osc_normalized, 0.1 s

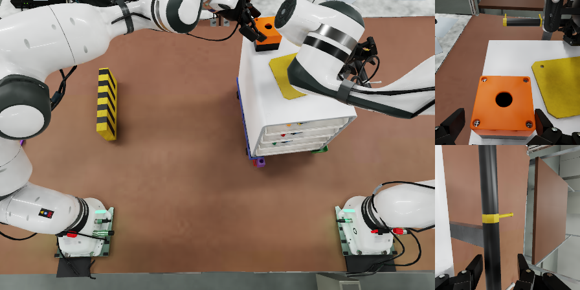R 386 -404 408, 8 -80 -60, 6 -60 80, 49. L 516 -114 426, 9 -72 -69, -99 -12 0, 89. Camera -98 20 1039, 36 0 -93, -1 -100 -1

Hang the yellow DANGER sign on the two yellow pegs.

[-0.009, 0.078, 0.057, 0.019, -0.002, 0.004, -0.12, -0.035, 0.052, 0.109, 0.000, 0.000, 0.000, -1.00]
